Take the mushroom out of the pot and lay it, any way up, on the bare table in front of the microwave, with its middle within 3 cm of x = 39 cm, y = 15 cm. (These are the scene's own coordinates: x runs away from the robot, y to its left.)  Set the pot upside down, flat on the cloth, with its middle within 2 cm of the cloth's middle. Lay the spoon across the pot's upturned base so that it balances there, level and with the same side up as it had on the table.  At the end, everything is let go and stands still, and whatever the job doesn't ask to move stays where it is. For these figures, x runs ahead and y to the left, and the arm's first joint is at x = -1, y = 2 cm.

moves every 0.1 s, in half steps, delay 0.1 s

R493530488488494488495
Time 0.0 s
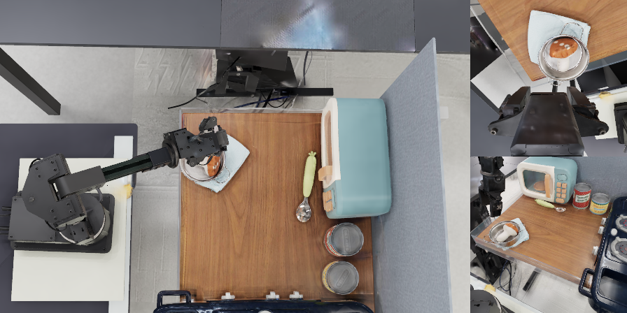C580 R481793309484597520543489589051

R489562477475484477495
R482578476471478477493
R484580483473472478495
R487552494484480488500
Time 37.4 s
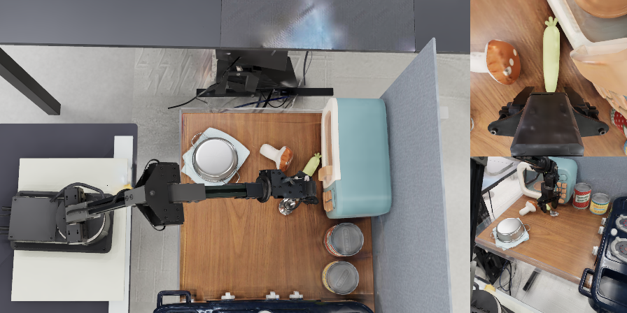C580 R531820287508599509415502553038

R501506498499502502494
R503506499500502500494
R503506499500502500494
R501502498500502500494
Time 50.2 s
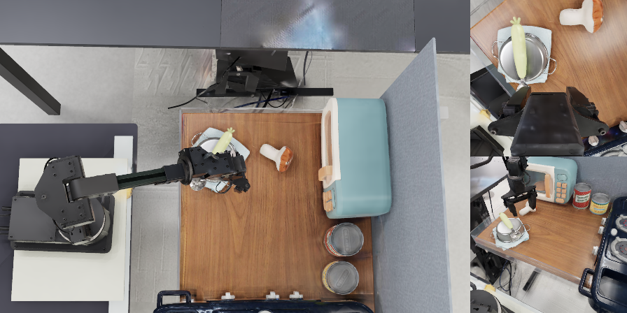C580 R495798290501600500416501554050

R503494495
R502494496
R501494498
R502492496
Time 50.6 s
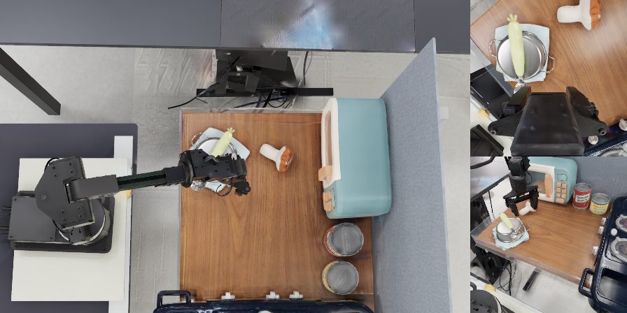C580 R495798289501600500416501554050

R501494498
hold
hold
hold
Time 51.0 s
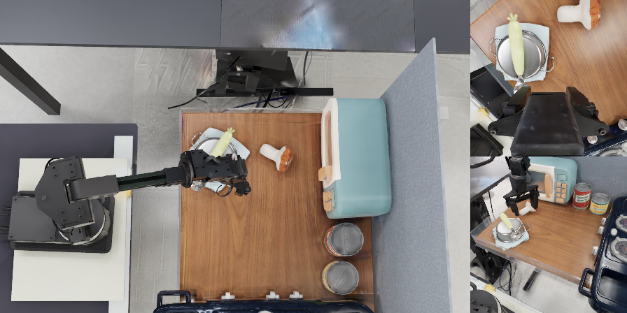C580 R495797289500600500416500554050

hold
hold
hold
hold
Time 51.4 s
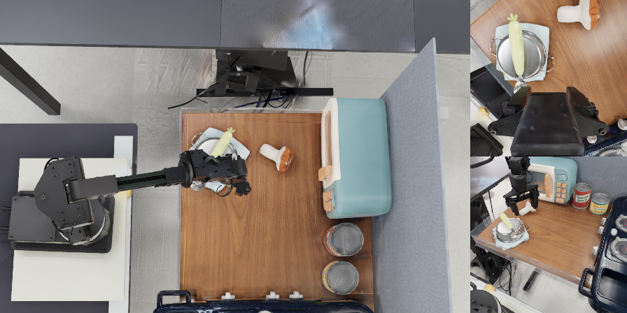C580 R495797289501600500416501554050

hold
hold
hold
hold
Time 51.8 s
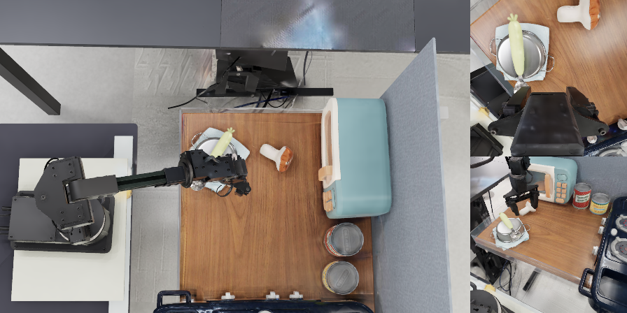C580 R495797289501600500416501554050

hold
hold
hold
hold
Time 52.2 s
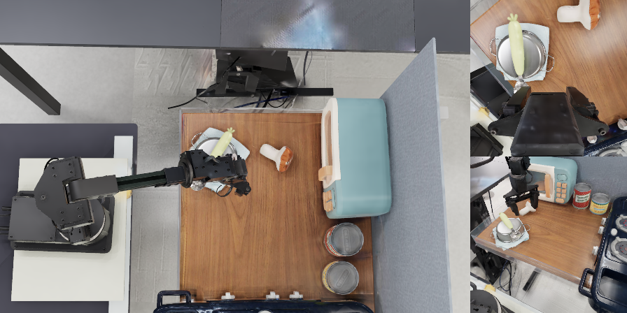C580 R495797289501600500416501554050

done
